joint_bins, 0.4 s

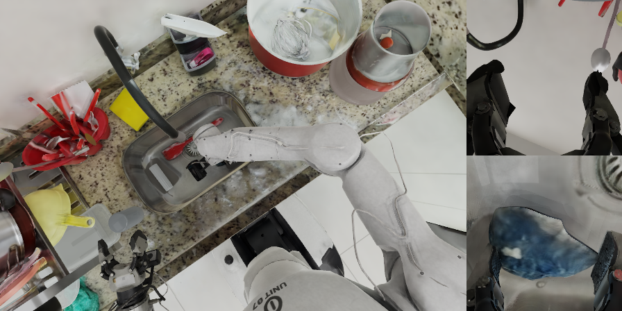R joints -12 -79 -16 -59 -27 -35 61, 438 -68 34, -4 0 -100, 100 5 -4, 94. L joints 122 -77 -106 -138 -115 21 9, 373 246 359, 94 -35 -1, 35 94 0, 73. Camera 355 -72 937, 5 -3 -100, -56 -83 0

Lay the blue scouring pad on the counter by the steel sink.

128 128 128 129 128 128 128 189 128 128 128 128 128 128 128 159
